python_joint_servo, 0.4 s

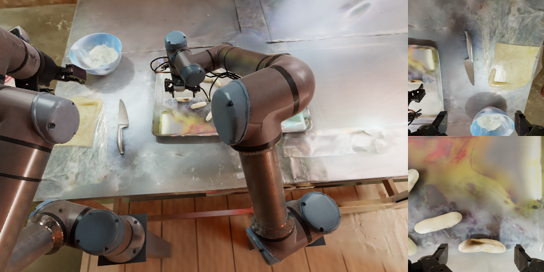R joints 112 -55 88 -122 -90 28, 574 67 40, 0 -1 -100, 9 100 -1, 87. L joints 72 -126 113 -102 -81 -14, 373 371 405, 46 2 -89, 1 100 3, 87. Camera -108 19 927, 47 -3 -88, -8 -100 -1
right.servo_j([1.954, -0.966, 1.529, -2.127, -1.566, 0.484])
right.gripper.move(0.087)
left.servo_j([1.252, -2.196, 1.967, -1.777, -1.408, -0.252])
left.gripper.move(0.087)

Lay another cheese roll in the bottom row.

right.servo_j([1.802, -1.134, 1.723, -2.156, -1.565, 0.778])
